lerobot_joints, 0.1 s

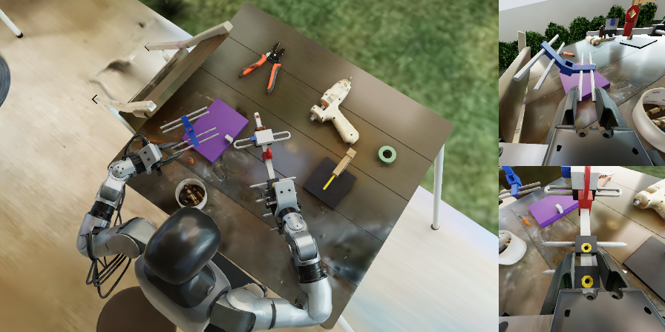R joints -58 -54 32 -19 77 52 1, 312 -25 92, 45 67 -59, 78 -62 -11, 30. L joints 22 39 37 -24 -34 9 -43, 239 263 89, 89 -39 -25, -44 -88 -20, 24. Camera 51 -151 1237, 23 19 -96, 61 -79 -1
{"right_j1.pos": -58.5, "right_j2.pos": -54.2, "right_j3.pos": 31.9, "right_j4.pos": -18.7, "right_j5.pos": 76.9, "right_j6.pos": 52.0, "right_j7.pos": 1.3, "right_grip.pos": 37, "left_j1.pos": 21.5, "left_j2.pos": 39.2, "left_j3.pos": 37.4, "left_j4.pos": -23.8, "left_j5.pos": -33.6, "left_j6.pos": 9.5, "left_j7.pos": -43.0, "left_grip.pos": 29}

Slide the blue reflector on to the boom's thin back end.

{"right_j1.pos": -58.7, "right_j2.pos": -54.3, "right_j3.pos": 30.5, "right_j4.pos": -19.1, "right_j5.pos": 77.3, "right_j6.pos": 50.9, "right_j7.pos": 1.5, "right_grip.pos": 0, "left_j1.pos": 13.7, "left_j2.pos": 43.0, "left_j3.pos": 31.1, "left_j4.pos": -22.0, "left_j5.pos": -23.5, "left_j6.pos": 6.3, "left_j7.pos": -38.2, "left_grip.pos": 0}
